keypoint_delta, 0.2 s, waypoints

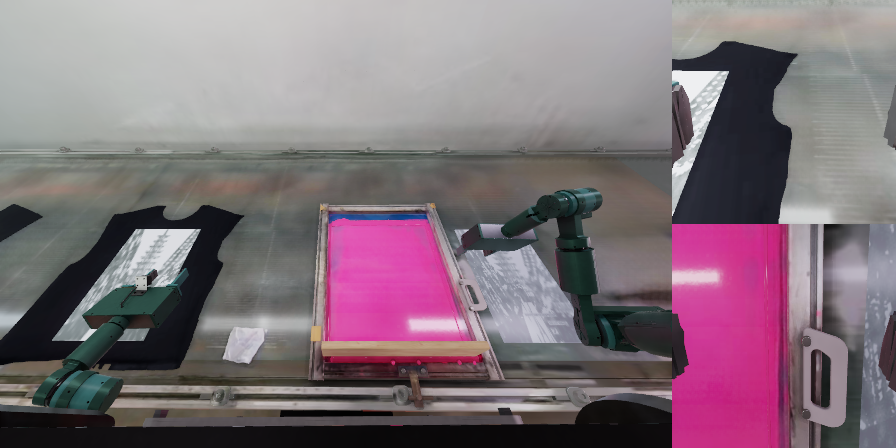R 447 624 426, -2 96 27, 100 3 -2, 80. L -479 582 321, -2 39 92, 100 0 2, 80. Base. Camera 833, 0 75 66, 100 0 0

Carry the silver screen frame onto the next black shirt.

R504560521499498509500497512 L500501500500500500500500500 B500500500
